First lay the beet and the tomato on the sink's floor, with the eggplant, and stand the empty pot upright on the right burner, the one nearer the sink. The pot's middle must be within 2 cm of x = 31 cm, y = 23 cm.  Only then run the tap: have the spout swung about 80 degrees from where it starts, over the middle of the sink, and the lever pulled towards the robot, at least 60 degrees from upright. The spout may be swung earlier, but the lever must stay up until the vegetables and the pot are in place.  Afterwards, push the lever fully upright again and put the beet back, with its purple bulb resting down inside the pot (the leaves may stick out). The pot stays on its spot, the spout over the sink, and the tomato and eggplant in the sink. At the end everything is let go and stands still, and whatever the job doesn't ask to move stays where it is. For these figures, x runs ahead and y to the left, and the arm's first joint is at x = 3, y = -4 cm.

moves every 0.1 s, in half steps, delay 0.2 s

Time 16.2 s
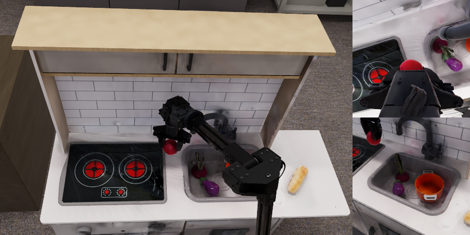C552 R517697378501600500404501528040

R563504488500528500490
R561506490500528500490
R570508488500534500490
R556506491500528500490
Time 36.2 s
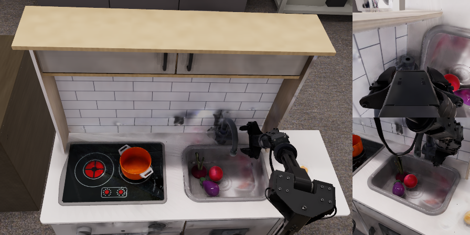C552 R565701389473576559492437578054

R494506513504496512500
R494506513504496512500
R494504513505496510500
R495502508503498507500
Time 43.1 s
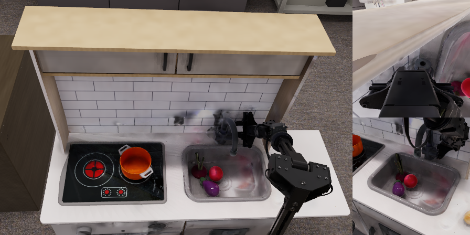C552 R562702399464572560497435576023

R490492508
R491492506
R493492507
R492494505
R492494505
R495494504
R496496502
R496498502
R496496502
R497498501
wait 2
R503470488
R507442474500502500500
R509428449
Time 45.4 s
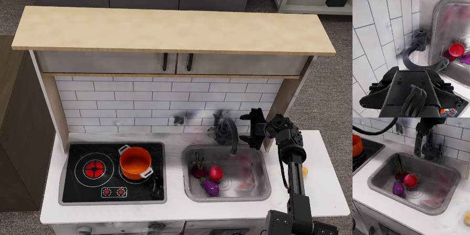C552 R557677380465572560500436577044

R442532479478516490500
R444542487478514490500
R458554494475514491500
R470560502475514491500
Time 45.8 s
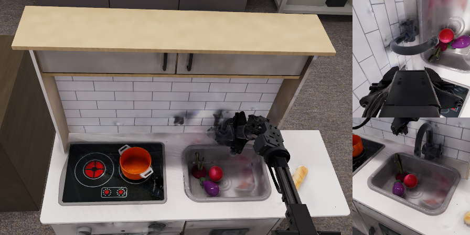C552 R547678376474581552510448585044

R481564504473516490500
R485558505475516491500
R491556503475518491500
R493554503473518490500
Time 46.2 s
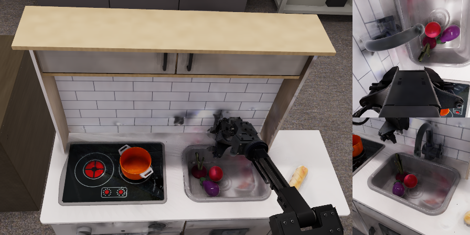C552 R539689377484591539521465591044

R494548501473518490500
R498544499475516491500
R505530496483508494500
R508528495483510494500
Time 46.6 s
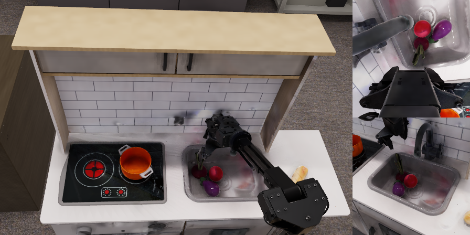C552 R536696378491596525531478593044

R506528494481516493500
R505526496484512492500
R509526494484510492500
R509524494483514494500
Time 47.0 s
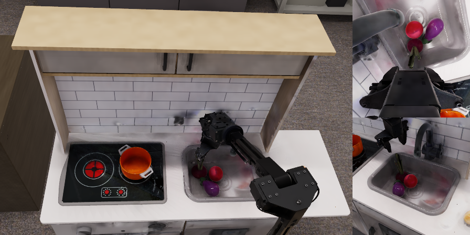C552 R534700378495599515539488591044

R509522494483512494500
R508520495483512494500
R509520494484512495500
R510516495491506496500
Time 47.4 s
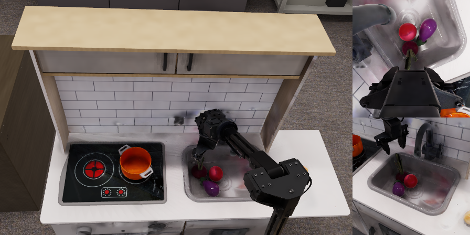C552 R533703377498600504546497589044

R510512495495502497500
R512508496
R513510494
R513510494
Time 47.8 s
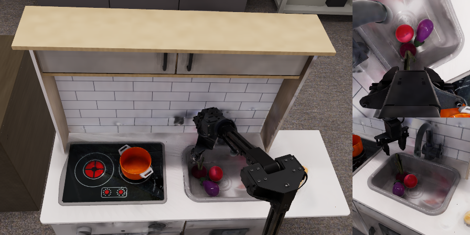C552 R533704377500600500549500587044

R512508496
R509508497
R507506497
R504504498
R503502499
R504518500
R504534500500496500500
R506544499
R507546497
R508540498
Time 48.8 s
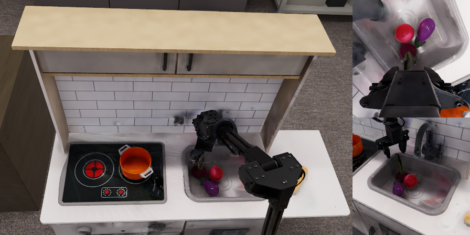C552 R533708378500600500549500587044

R508538498
R506522499498498499460
R505508496498498499460
R504502498500498500469
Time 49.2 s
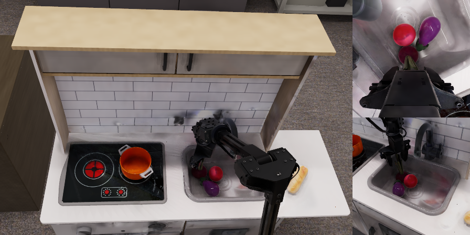C552 R534715378500600500549500587038

R503502499499498502476
R503502499500498500476
R504502500500500500476
R502480501
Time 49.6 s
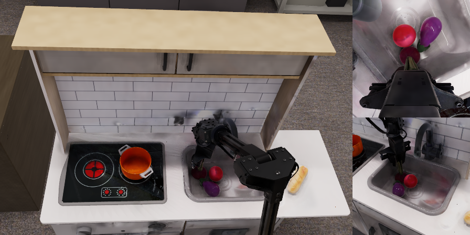C552 R534716378500600499548500588024

R502458501
R501442503
R501436503
R499442509506500502490
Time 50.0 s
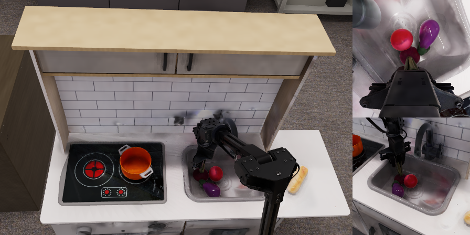C552 R535714376502600495548504588024

R497452508
R500472504
R498486506
R497492505
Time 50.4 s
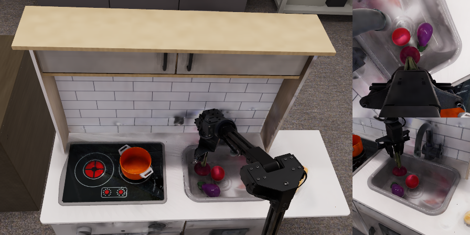C552 R535705376501600496548503588024

R497492505
R500492504
R500492504
R498496503
R499496502
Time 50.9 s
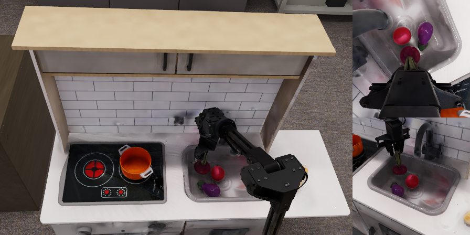C552 R535704376501600496548503588024

hold
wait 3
R488476485
R478452471
R468450461
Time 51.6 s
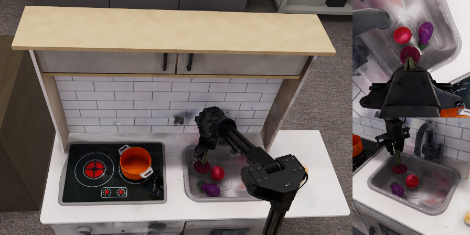C552 R535703376501600496548503588024

R458460451
R459466445503496499490
R453468451
R446470455503496499490
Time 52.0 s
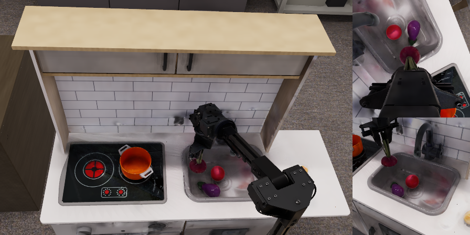C552 R529693370500600499549501587024

R447474464
R440476478
R432478492
R440484497502498497490
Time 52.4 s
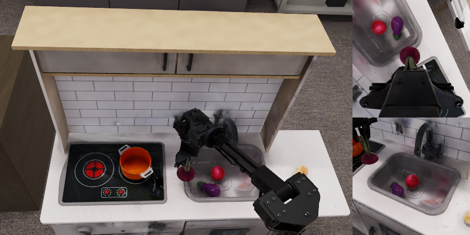C552 R519687361500600499548501587024

R441490503
R431490510501498498490
R444492509
R447502516503496499490
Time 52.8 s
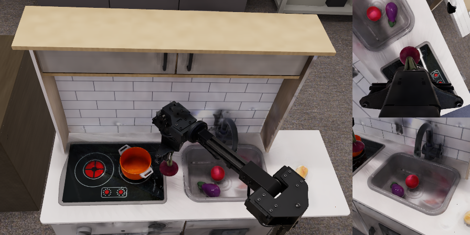C552 R507681362500600501549499587024

R438506526
R455508518
R458520518
R449530527501500498490
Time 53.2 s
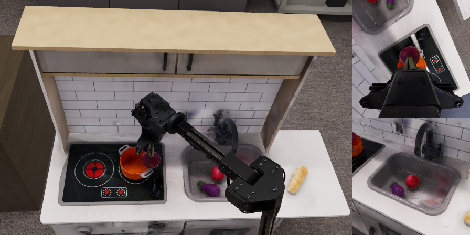C552 R497680366499600503548498588024

R455548521
R472566510
R484566502
R495562497
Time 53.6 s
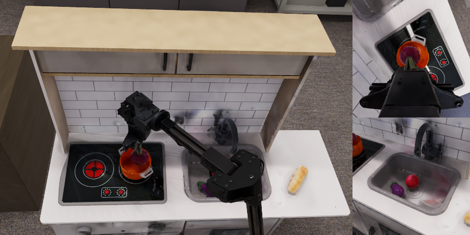C552 R489686371499600503548497588024

R500552493
R497540493
R497522493500498500522
R500510493500498500522
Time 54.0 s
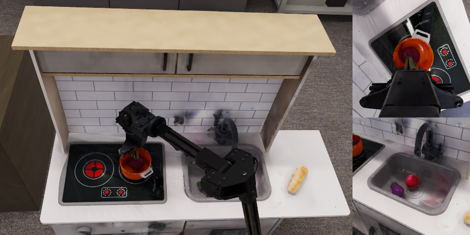C552 R488695372498600504548497588024

R497482493501500498518
R497462493
R498450492500498500500
R495438497
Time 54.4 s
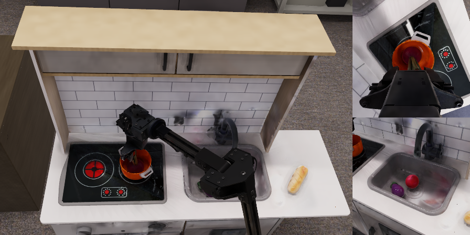C552 R488696371500600503548497588044

R493446496
R493460496
R496482495
R495494497
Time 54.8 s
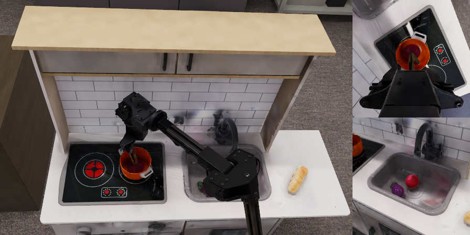C552 R489686371500600503548497588045

R496500495
R496500495
R496502495
R496502495
R498500496
hold
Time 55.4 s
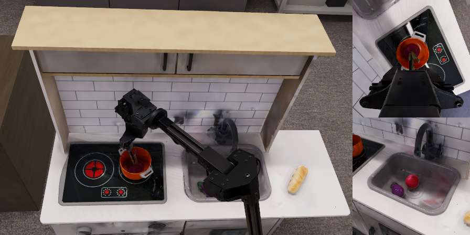C552 R488684371500600503548497588045

hold
hold
hold
hold
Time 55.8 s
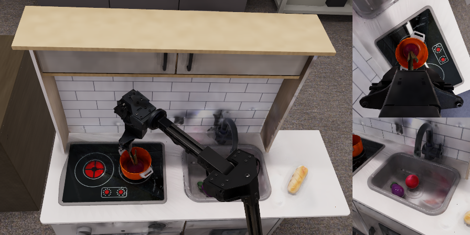C552 R488684371500600503548497588045

hold
hold
hold
hold
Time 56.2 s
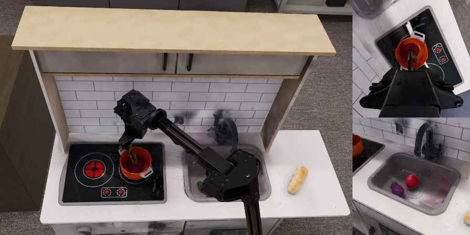C552 R488684371500600503548497588045

hold
hold
hold
hold
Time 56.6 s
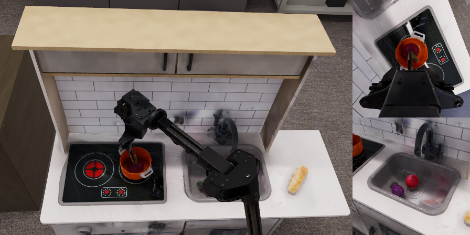C552 R488684371500600503548497588045

done
